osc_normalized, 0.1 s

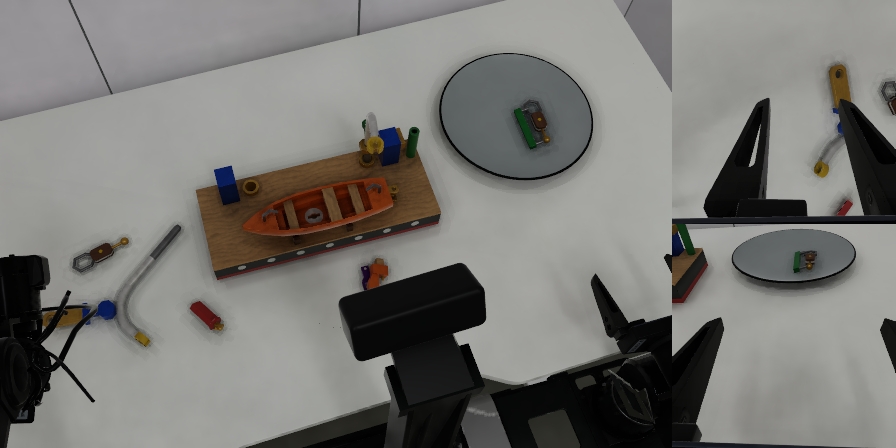R 117 -339 97, 100 1 -7, 0 -100 -5, 96. L 205 380 129, 39 34 -85, 91 -29 30, 45. Camera -105 101 902, 43 -13 -89, -28 -96 0

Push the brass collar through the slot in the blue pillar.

[0.000, 0.000, 0.000, 0.000, 0.000, 0.000, -1.00, 0.042, -0.029, -0.020, 0.007, 0.033, 0.001, 0.10]
